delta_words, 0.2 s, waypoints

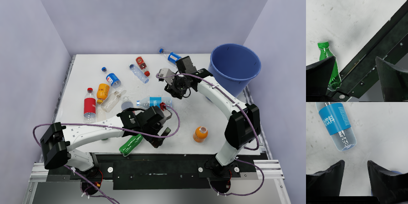R 115 793 534, -43 83 36, 35 -21 91, 49. L 9 830 304, 47 85 23, 65 -16 -75, 85. Camera 951, 0 86 51, 100 0 0

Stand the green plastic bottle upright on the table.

R left 50 down 30 near 20 tipaway 9 ccw 17 tipleft 4 open 1 L left 80 down 20 near 20 tipaway 2 ccw 5 tipleft 18 open 1
